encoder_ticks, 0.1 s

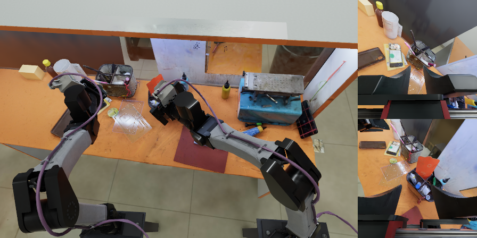R joints 49 119 86 18 2 -12, 414 139 177, 67 70 -26, 74 -64 20, 87. L joints 10 88 51 21 -12 -29, 458 410 195, 89 36 -27, 45 -79 43, 36. Camera -2 4 854, 45 10 -89, 6 -99 -8
2603,3397,3023,2252,2074,1917,87,2160,3046,2631,2282,1915,1714,36

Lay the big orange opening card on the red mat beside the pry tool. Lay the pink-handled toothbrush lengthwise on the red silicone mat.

2599,3426,2983,2452,2098,1957,87,2140,3160,2593,2480,1806,1626,36
